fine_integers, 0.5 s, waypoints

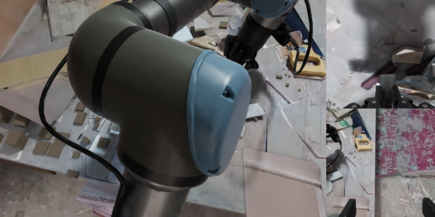R 372 -321 430, 47 2 -88, 1 -100 -2, 88. L 580 32 76, -33 38 -86, -81 -58 6, 17. Camera 77 -2 767, 44 23 -86, 25 -96 -13
37174,-32097,43003,-30284,-133,-7585,8758,57964,3173,7566,-25372,13282,7226,1733

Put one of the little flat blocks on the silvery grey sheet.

37174,-32097,43004,-30284,-133,-7585,8760,57892,3138,9971,-25438,13230,7128,955
